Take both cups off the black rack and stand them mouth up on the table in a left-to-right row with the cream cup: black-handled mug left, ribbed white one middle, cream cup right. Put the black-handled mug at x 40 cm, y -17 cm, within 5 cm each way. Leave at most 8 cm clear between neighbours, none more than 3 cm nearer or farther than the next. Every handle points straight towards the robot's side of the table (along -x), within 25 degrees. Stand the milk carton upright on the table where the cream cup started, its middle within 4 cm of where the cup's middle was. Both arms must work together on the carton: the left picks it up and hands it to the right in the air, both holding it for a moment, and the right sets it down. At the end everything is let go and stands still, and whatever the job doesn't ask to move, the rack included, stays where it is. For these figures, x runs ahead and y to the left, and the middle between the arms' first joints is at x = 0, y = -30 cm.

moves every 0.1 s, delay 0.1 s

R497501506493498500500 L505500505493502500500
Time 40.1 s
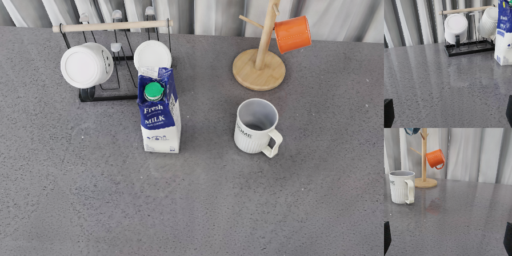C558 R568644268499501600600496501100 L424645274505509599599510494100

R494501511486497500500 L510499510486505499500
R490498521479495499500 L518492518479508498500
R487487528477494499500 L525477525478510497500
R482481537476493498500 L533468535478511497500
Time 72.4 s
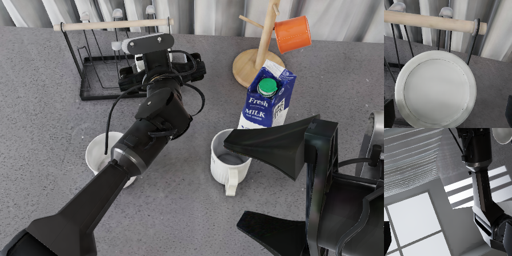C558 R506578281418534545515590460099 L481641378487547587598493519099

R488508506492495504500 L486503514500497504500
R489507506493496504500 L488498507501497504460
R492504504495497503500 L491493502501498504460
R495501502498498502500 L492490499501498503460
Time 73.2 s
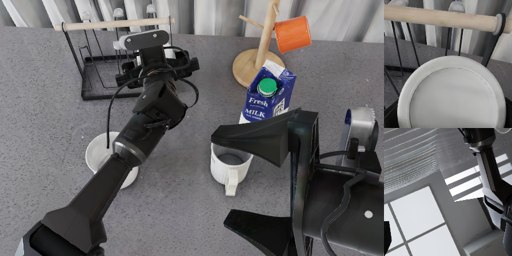C558 R503579283415533540513588455099 L478645384485548586598495520078

L496475491501498502490
L499462482
L503453474
L507445466
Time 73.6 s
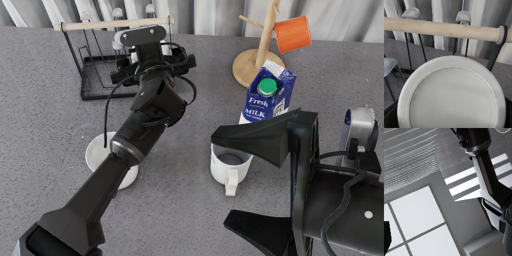C558 R503579283414533540513588455099 L476639381481548586597497523078

L509445461501502498490
L508453457498502492490
L506462454496503485490
L505472448492504474490
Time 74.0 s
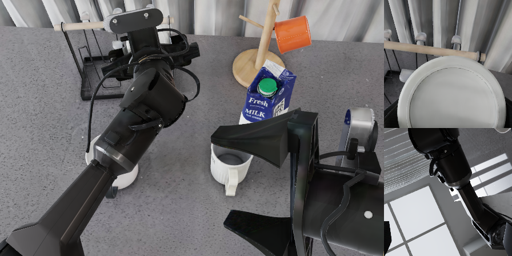C558 R503579283415533540513588455099 L477621369485549586597492522078

L506478442490504465490
L508480438489505457490
L509481437488506453490
L509482437487505451490
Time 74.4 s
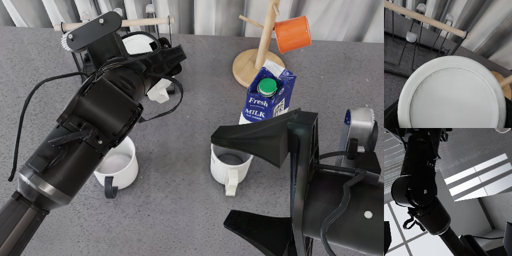C558 R503579283415533540513588455099 L478611347508561579589460522078

L511483438487505450490
L513483439487505450490
L515482441487505450490
L516482444487505450490
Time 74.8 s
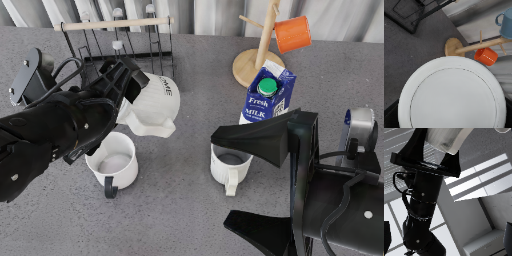C558 R503579283415533540513588455099 L478603323542559569559425529078

L515481447487504451490
L514481451486504452490
L512480455485503452490
L511484467487502459490
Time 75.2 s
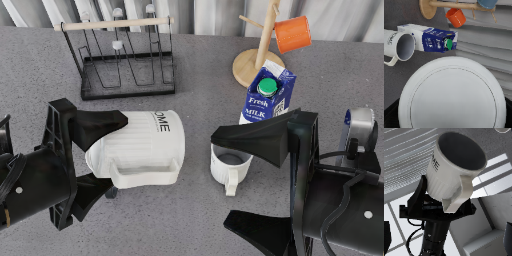C558 R503579283415533540513588455099 L480594299570540559520410538078

L509488478487501465490
L508495495489500476490
L508501508490500484490
L508505515491499490490
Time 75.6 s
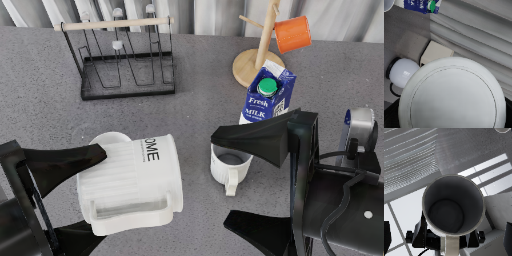C558 R503579283415533540513588455099 L481587287581522555495410543078

L508508517492499492490
L508508517491499492490
L509509517491500493490
L508508515492500493490
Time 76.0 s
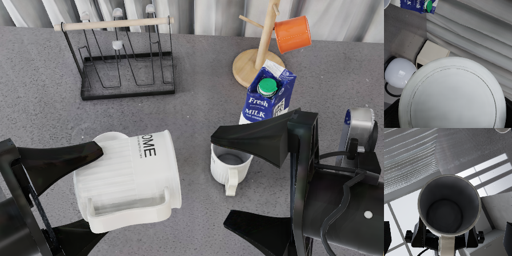C558 R503579283415533540513588455099 L480587288580520556492410543078

L507506510494500494490
L504502505496500496490
L503500501
L502499499
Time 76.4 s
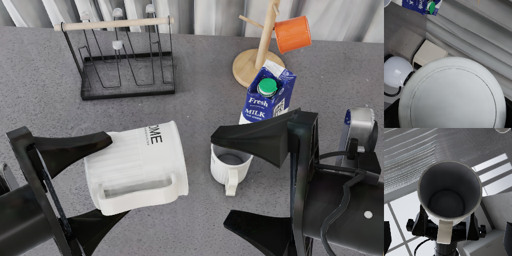C558 R503579283415533540513588455099 L482589292581520556488413548078

L502498498
L502498497
L501498497
L501498498
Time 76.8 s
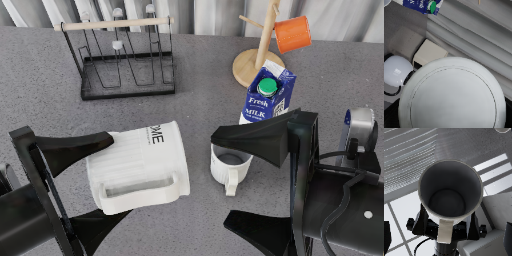C558 R503579283415533540513588455099 L482589292581520556487414549078

L500499498
L500499499
hold
hold
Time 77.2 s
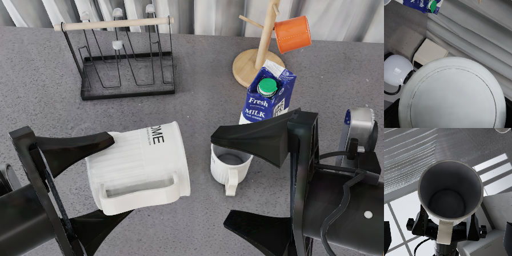C558 R503579283415533540513588455099 L482589291581520555487414549078

hold
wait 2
R490506507499503500500
R481512515498507500500
R471516523497509500500
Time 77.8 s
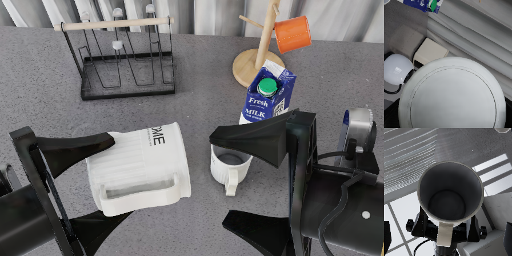C558 R502580283415533540513588454099 L483588291581520555487414549078

R467519529497511500500
R470517528499509500500
R474513525501506501500
R480507520502504501500
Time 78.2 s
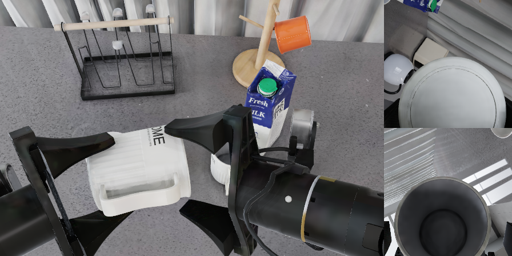C558 R491587290418536544511586450099 L483588291581520555487414549078

R486503516503503501500
R492497511503503501460
R497492507504502501460
R498492502504501500460
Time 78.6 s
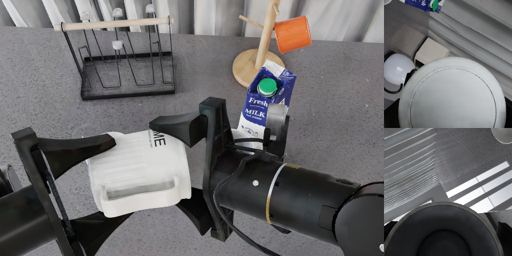C558 R487590295419536546508586449081 L483589291582520554488414550078

R498495501503501500460 L499498501
R499495501503501500460 L499498501
R499495501503501500460
R499495501
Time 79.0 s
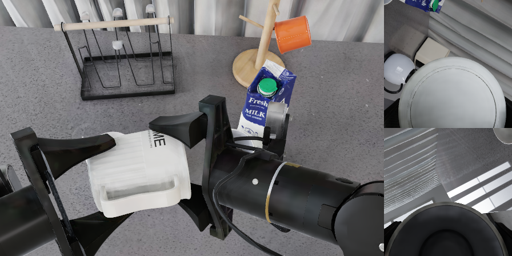C558 R487590295419535547508586449078 L483589291582520554488414550078

R499496500
R499497500
R499497500
R500498499
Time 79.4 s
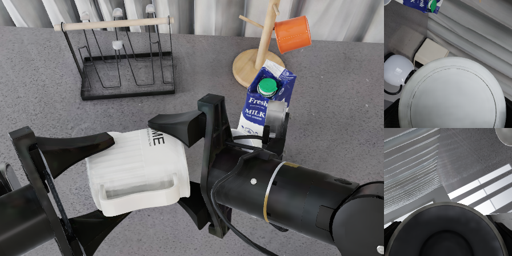C558 R486589296420535548508587451078 L482588291581520555488413549078

hold
hold
L500500499499500499523
L499500498499500499523
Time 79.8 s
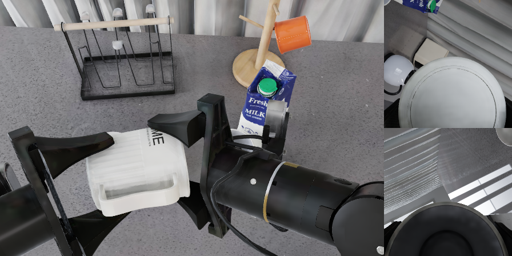C558 R486589296420535548508587451078 L482588291581520555488413549079

L490499493500500500518
R502499502 L482499488
R502500503 L473507487504500508500
R502501503500501499490 L469516487507499514500
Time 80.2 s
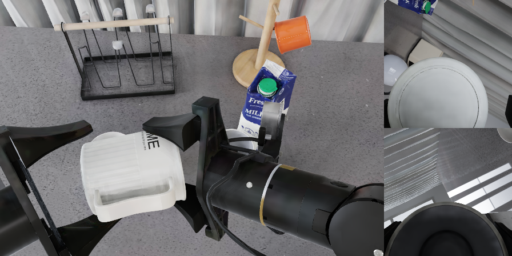C558 R485589295419535547509587452078 L478586290580517558484414548099

R501507508503499492490 L465530500513496525500
R500513512506498486490 L465543512517495534500
R500523521511496475490 L464552521518494542500
R500531527515494466490 L462555524519494546500
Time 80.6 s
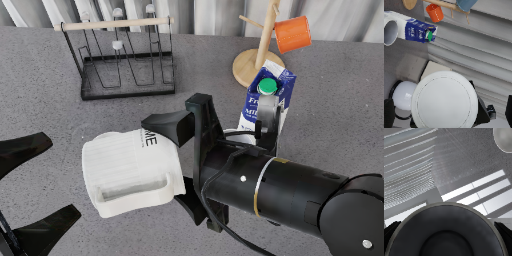C558 R485592298422540548518588455078 L466592291570525567502406533099

R501537532518493459490 L460551523518495547500
R502540534519493456490 L460547521517496547500
R504539536520494454490 L466539515513498540500
R506536537521494454490 L472533511510499534500
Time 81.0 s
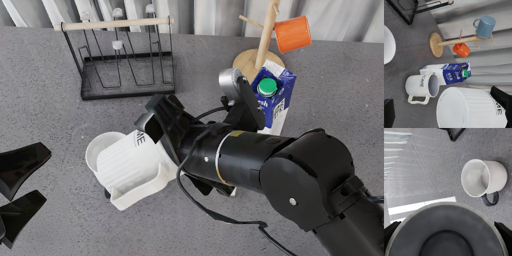C558 R484608308441563550558577473078 L453606299551538577543411514099

R508533537522494454490 L482524506505500522500
R510530538523494454490 L490517503502501514500
R511528537523495456490 L494512501500501509500
R512524537523495458490 L495511500500501507500
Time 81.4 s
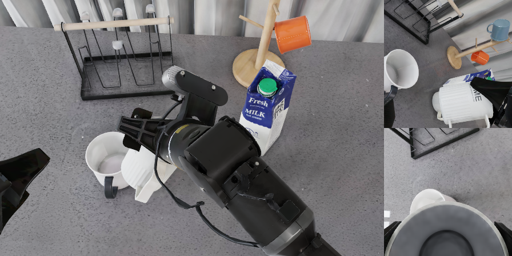C558 R484626320470575558591541493078 L448611301543540580559420509099

R513522531520497466490 L496511500499501506500
R513520525517498474490 L496511500499501506500
R512520518513500485490 L497509500499501505500
R511522514510501491490 L499507500499501503500
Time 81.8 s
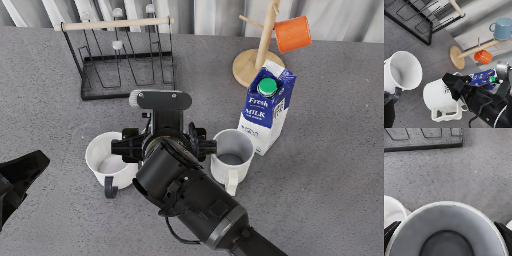C558 R485642328491574567600508506078 L447612301542542581562422508099

R510521510508502496490 L500505500
R510519508507502497490 L500504500
R510511507507502498490 L500502500
R510505506507502498490
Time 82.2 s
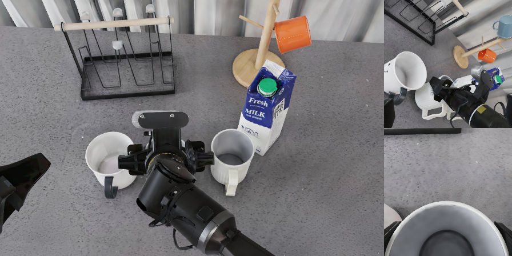C558 R485656330493573568600504506078 L447613301542543580564423508099

R511498505507502497490
R513501503505502496490
R513501502503503495490
R514501501502503495490
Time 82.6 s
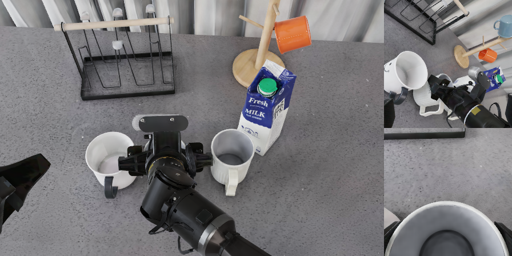C558 R485657331490570571600506508078 L447614301542543580564424508099

R514500500502503495514
R514500499502503495513
R515493492502503495510
R514479487503503496500
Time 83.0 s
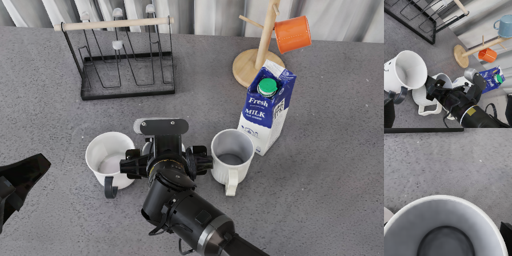C558 R485661330492571570600505507090 L447614301542543580564423508099

R515460477504503497500
R516446467505503497500
R519441462505503497500
R520443461505504496500
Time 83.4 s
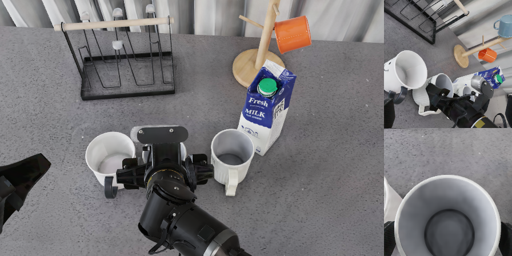C558 R485654322491571569600505508090 L447614301542543580563423508099

R521453468504504495500
R522462476504504495500
R521474487504504495500
R521482496504505495500
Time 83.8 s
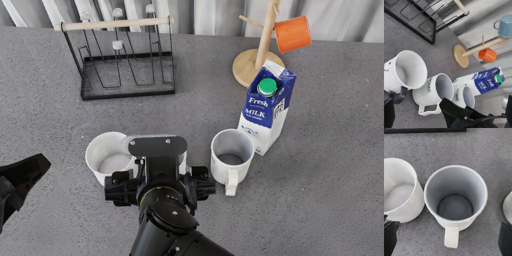C558 R484642311489571570599507508090 L447614301542543580563423508099

R520487501504504494500
R519488502504504495500
R518487503505504495500
R519487503505504495500
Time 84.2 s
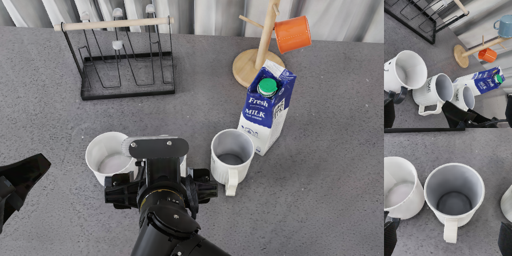C558 R485641310490571569599507508090 L447614301542543580563423508099

R516488503505503495500
R510491503504502496500
R505496503502502498500
R502499502
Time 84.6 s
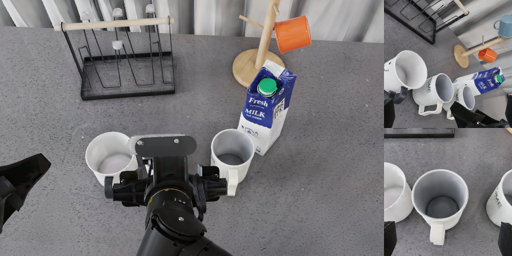C558 R489638310495569572600502506090 L447614301542543580563423508099

hold
hold
hold
hold
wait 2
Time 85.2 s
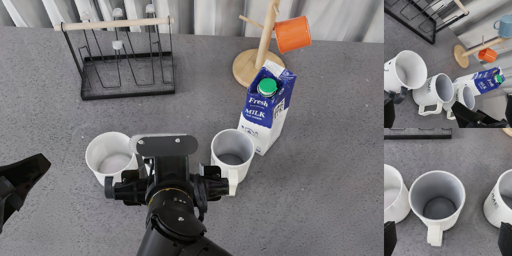C558 R490638311496569572600502505090 L447614301542543580563423508099

hold
hold
hold
hold
